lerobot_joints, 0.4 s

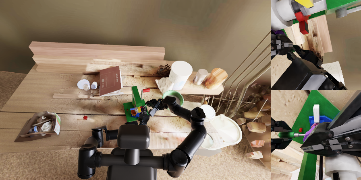R joints 106 -136 -75 -79 17 -14 15, 553 -119 69, 40 57 -71, 40 59 70, 15. L joints 147 167 99 -89 36 7 67, 477 -92 106, 98 -12 -12, -15 -97 -20, 0. Camera -110 -7 1276, 56 0 -83, 4 -100 2
{"right_j1.pos": 105.8, "right_j2.pos": -136.3, "right_j3.pos": -74.6, "right_j4.pos": -79.2, "right_j5.pos": 16.7, "right_j6.pos": -14.4, "right_j7.pos": 14.9, "right_grip.pos": 14, "left_j1.pos": 146.7, "left_j2.pos": 167.3, "left_j3.pos": 98.9, "left_j4.pos": -89.2, "left_j5.pos": 36.4, "left_j6.pos": 7.1, "left_j7.pos": 67.1, "left_grip.pos": 0}

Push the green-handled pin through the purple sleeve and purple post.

{"right_j1.pos": 106.1, "right_j2.pos": -135.4, "right_j3.pos": -74.6, "right_j4.pos": -82.8, "right_j5.pos": 16.7, "right_j6.pos": -11.9, "right_j7.pos": 15.4, "right_grip.pos": 0, "left_j1.pos": 146.9, "left_j2.pos": 167.1, "left_j3.pos": 98.8, "left_j4.pos": -89.0, "left_j5.pos": 36.8, "left_j6.pos": 7.7, "left_j7.pos": 67.0, "left_grip.pos": 0}
